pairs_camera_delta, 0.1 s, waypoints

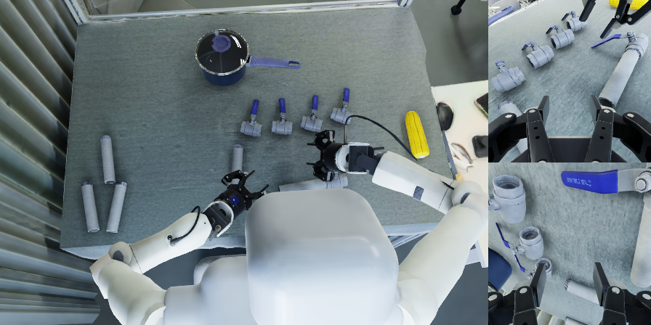R 193 -25 1257, -40 -8 91, -4 100 7, 52. L 42 52 1249, 57 -44 69, 69 72 -10, 54. Camera 1277, -1 -33 -94

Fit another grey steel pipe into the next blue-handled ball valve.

R: position x=-50 y=-25 z=+20 rotation rx=+0.1 ry=+0.2 rz=+0.4 grip=+1 | L: position x=-50 y=-6 z=+13 rotation rx=-4.7 ry=-1.3 rz=-15.7 grip=-1
